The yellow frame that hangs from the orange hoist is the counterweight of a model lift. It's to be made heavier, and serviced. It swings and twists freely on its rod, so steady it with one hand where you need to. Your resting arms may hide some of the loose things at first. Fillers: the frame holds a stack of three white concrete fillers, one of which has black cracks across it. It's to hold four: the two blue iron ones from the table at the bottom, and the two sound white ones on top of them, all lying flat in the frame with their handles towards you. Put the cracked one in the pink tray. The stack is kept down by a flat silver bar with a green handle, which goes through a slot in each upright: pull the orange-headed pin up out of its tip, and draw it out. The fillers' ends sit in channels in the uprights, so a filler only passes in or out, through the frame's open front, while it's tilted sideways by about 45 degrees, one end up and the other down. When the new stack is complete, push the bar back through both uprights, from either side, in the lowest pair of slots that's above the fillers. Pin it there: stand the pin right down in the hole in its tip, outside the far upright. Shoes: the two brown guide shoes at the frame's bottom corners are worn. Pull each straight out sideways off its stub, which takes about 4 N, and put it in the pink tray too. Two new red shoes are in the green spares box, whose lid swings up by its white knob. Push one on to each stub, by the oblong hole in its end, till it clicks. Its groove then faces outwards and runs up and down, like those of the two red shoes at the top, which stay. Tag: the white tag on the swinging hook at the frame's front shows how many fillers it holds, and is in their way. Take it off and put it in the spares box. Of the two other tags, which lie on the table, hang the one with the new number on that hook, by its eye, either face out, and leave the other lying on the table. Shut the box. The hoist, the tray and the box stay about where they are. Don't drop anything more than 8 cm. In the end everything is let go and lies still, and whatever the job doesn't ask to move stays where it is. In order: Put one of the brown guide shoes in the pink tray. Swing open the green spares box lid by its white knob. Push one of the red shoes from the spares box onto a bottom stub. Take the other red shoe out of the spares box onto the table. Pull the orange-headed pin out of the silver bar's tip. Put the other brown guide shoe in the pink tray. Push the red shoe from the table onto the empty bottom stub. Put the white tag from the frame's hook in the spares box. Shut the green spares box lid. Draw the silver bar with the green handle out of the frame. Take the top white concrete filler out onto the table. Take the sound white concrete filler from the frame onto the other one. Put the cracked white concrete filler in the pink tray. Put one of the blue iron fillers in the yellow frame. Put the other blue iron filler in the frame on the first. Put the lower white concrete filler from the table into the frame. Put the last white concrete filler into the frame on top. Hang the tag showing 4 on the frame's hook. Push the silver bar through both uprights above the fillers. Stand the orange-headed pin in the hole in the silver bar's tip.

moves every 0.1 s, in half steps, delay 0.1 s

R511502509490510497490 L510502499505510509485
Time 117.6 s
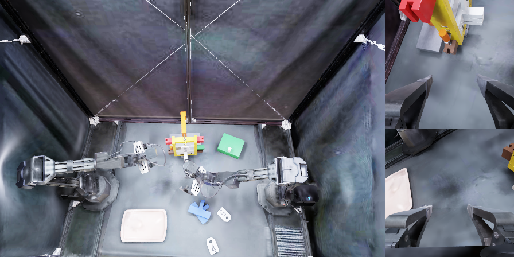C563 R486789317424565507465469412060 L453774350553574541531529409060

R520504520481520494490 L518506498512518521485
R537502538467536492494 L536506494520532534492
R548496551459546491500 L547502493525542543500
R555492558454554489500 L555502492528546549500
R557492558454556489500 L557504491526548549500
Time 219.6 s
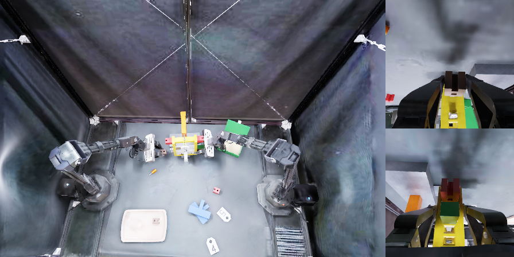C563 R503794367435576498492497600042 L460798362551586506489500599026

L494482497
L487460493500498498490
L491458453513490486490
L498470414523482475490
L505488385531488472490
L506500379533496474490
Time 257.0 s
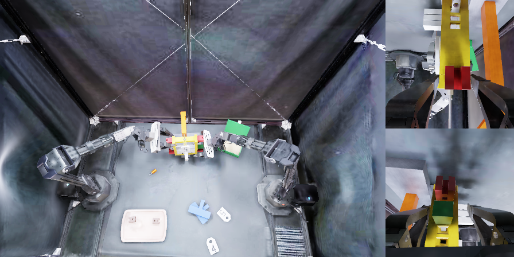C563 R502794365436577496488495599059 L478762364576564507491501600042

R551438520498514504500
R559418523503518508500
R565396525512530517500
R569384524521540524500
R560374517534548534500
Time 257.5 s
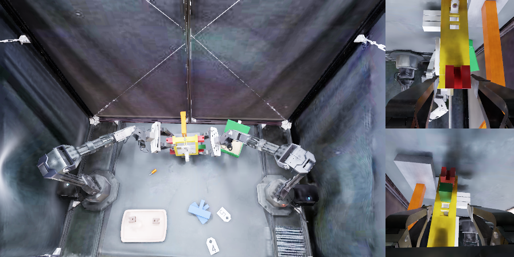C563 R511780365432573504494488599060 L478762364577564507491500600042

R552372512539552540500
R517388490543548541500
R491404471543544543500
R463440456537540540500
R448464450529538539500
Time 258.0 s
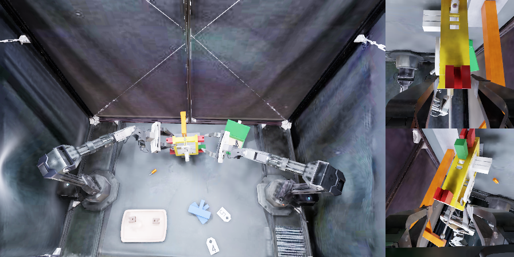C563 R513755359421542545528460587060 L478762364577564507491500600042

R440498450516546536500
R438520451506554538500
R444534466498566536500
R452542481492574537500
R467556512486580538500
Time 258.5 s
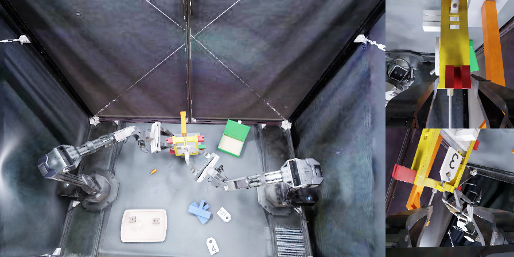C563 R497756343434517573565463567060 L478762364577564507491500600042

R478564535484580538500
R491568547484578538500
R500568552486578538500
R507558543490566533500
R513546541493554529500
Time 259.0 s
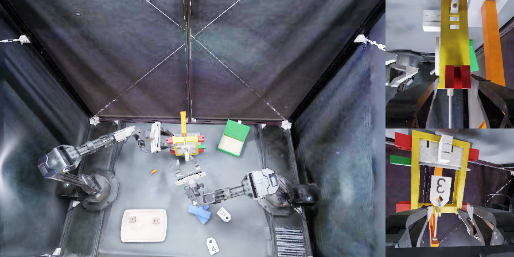C563 R490771344476514596596489526060 L478762364577564507491500600042

R514522537496536519500
R514506533497522512500
R516498530499514508500
R513494529499510508500
R516494530501510508500
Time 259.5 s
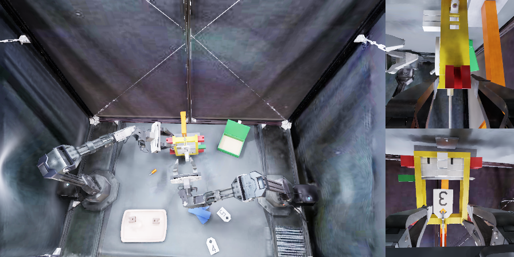C563 R490777345490515598599496511060 L478762364577564507491500600042

R513494529501510508500
R513492529501510508500
R513492529501510508500
R513492529501510508500
R513492529501510508500
R513494529501510508500
R513492529501510508500
R511494523501508506500
R508496517501506506500
R508496515501506506500
R508496515500506504500
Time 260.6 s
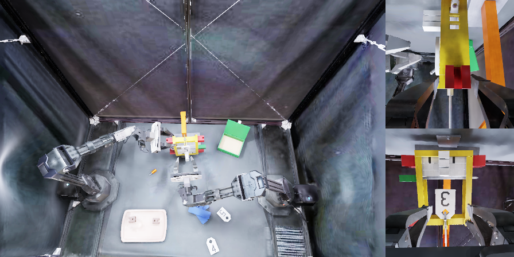C563 R491776347492515599600498509060 L478762364577564507491500600042

R508496515500506504500
R508494515500506504500
R508496515498504504500
R508496515498504504500
R508496515500506504500
R508496515500506504500
R508496515500506504500
R508496515500506504500
R510496515500506504500
R510490521499504506500
R513484527499504508500
R517484542499506506500
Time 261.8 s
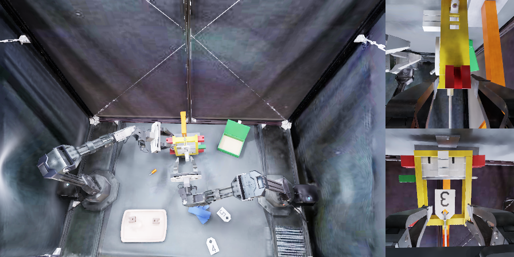C563 R490777347491515598600498510060 L478762364577564507491500600042

R521482558500506504500
R520480550500506504500
R516482549500506504500
R513484543500504502500
R512486537
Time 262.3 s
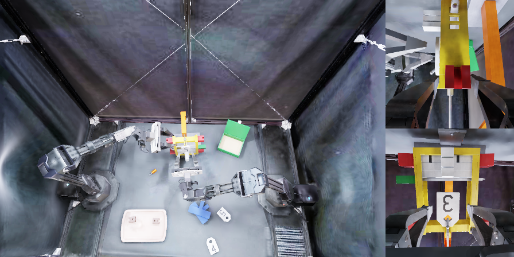C563 R491777354492515598600497509060 L478762364577564507491500600042

R514490535
R514494531
R511496529500506502500
R511498527
R508498519
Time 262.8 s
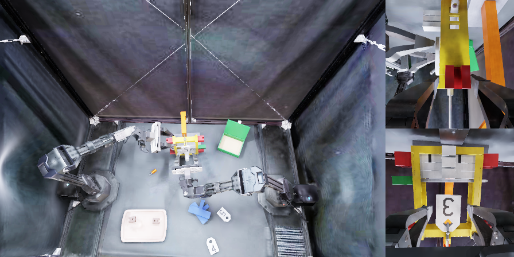C563 R492777357492515598600496509060 L478762364577564507491500600042

R505498511
R503496510
R505496509500504504500
R507498509
R507496509
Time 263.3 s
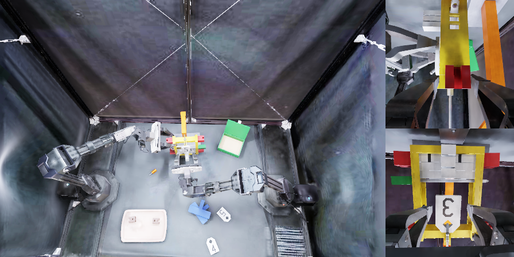C563 R491777358493515599600496508060 L478762364577564507491500600042

R505498509
R507498509
R505496509
R507498509
R507498509
R505498509
R507498509
R507498509
R507498509
R507498509
R507498509
R507498509
R507498509
R507498509
R507498509
R505498509
R507498509
R505498507
R505498507
R505498507
R505498507
R505498507
R505496507
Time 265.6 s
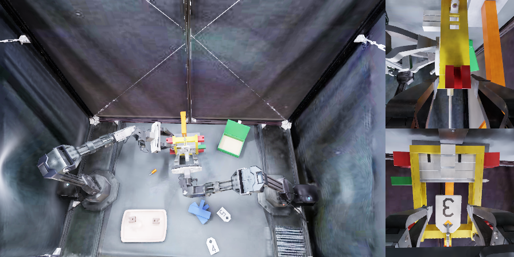C563 R492777358493515599600497508060 L478762364577564507491500600042

R507496507
R505496506
R502496502
R502494502
R500494500
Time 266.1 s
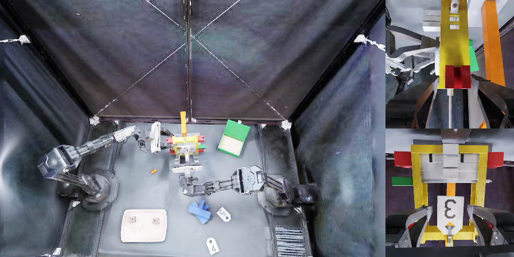C563 R492778359494515599600496507060 L478762364577564507491500600042

R500496500
R500494500
R500494500
R500494500
R500496500
R500496500
R500496500
R500496500
R502496500
R500496500
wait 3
R500498500500500500494
R500498500500500500494
R500498500500500500489
R500500500500500500489
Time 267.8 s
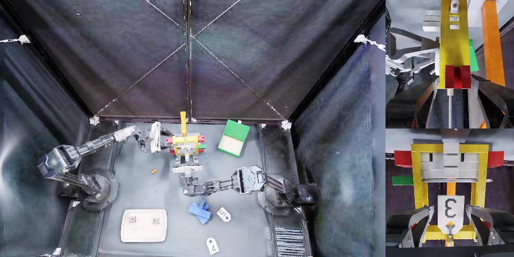C563 R492777359494515599600497507051 L478762364577564507491500600042

R500500500500500500489
R500500500500500500489
R500500500500500500489
R500500500500500500494
R500500500500500500494
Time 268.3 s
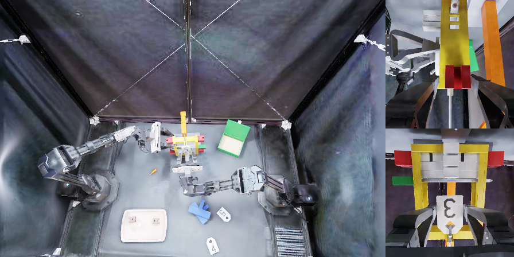C563 R492777359494515599600497507043 L478762364577564507491500600042

R500500500500500500494
R500498500500500500504
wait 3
R498500500498500502500
R498500498494500501500
R498498498490500501500
R496496496488500501500
R496494498488500501500
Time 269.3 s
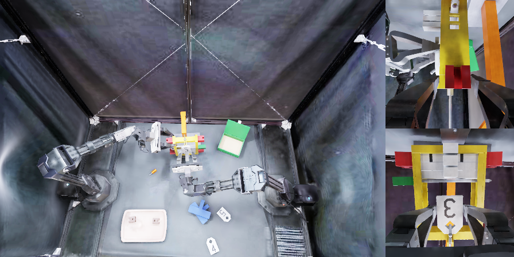C563 R492777359493519598600497507043 L478762364577564507491500600042

R494492499488500503500
R492490497488498503500
R491490495488498503500
R491490495488498503500
R491492495488498503500
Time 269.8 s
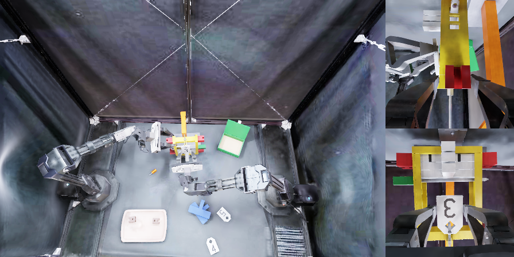C563 R492776358492527596600499508043 L478762364577564507491500600042

R493492495488500503500
R495494494486500502500
R495492494484500500500
R495492493482500500500
R493492493482500502500
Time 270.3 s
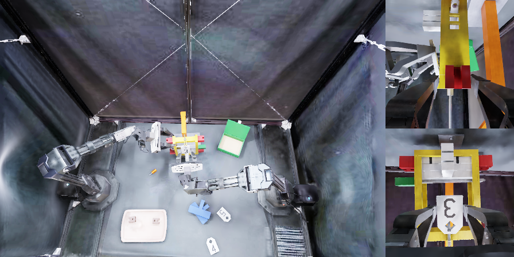C563 R492776357492536593600499508043 L478762364577564507491500600042

R493492493484500502500
R493492491484500502500
R493492491482500502500
R493494493482500502500
R495494493482500502500
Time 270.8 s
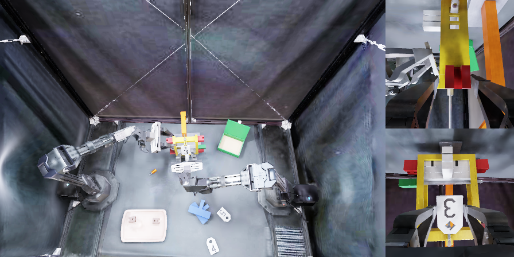C563 R492775355493547588600499508043 L478762364577564507491500600042

R495492493482500502500
R495492491482500500500
R493492491482500500500
R495492491482500500500
R495490489480500502500
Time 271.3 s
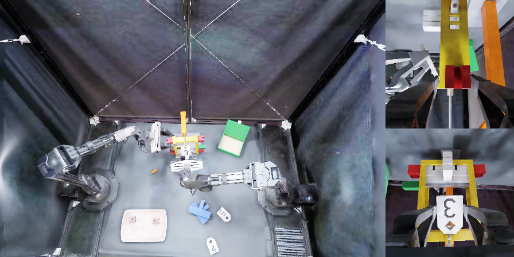C563 R492774353494558581600499508043 L478762364577564507491500600042

R497492490480502500500
R499490490482502500500
R499492488482502500500
R496490486482500500500
R496488484482500500500
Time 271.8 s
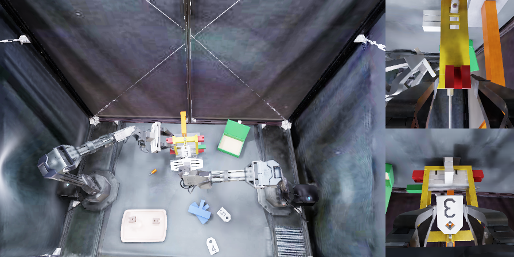C563 R493773351496569572600498507043 L478762364577564507491500600042

R494484481482500502500
R492482469484500502500
R491480459488498501500
R492486467492498503500
R490486463496496502500
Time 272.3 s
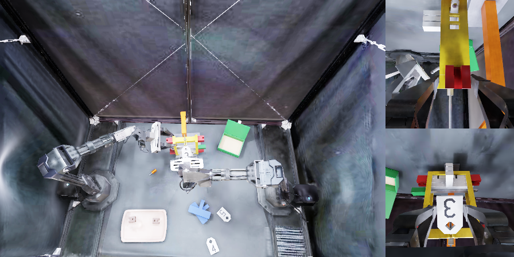C563 R493770347497576565600498506043 L478762364577564507491500600042

R492486465
R492484465498500504500
R492484469
R493488473
R496496482498500502500
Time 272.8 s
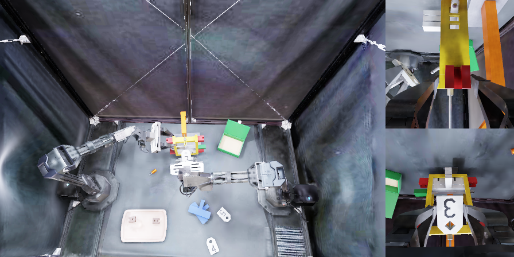C563 R493767342497576565600499507043 L478762364577564507491500600042

R499502492498500498500
R500506498
R500508500498498498500
R500506502
R498506498
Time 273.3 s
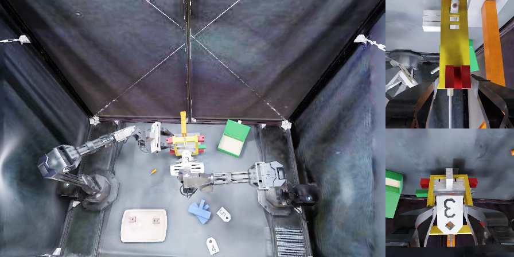C563 R494767341497576565600498507043 L478762364577564507491500600042

R498504498
R498504498
R498504498
R498504498
R498504498
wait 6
R517506490494502499500
R532510482488504499500
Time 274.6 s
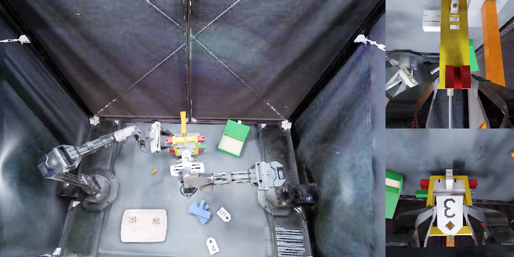C563 R494768341497577564600498507043 L478762364577564507491500600042

R568514498472510501500
R597520517460514503500
R613524541456518505500
R617528551455520507500
R615530551457522507500
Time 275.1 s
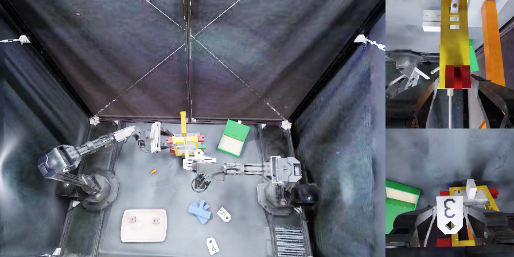C563 R514772346501591540600500498043 L478762364577564507491500600042

R611532554461524509500
R607538556463526508500
R603544559463526508500
R598552561462528506500
R592556564462530506500
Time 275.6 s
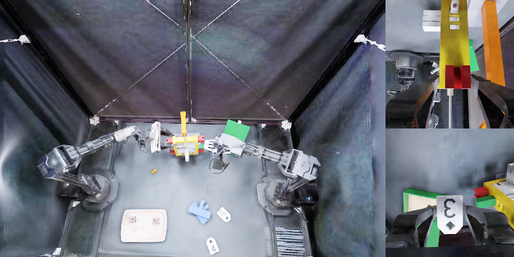C563 R538779361500599513598502480043 L478762364577564507491500600042

R586568565460532507500
R580580563458532505500
R562592547464526504500
R542598531472518503500
R515596510484510502500
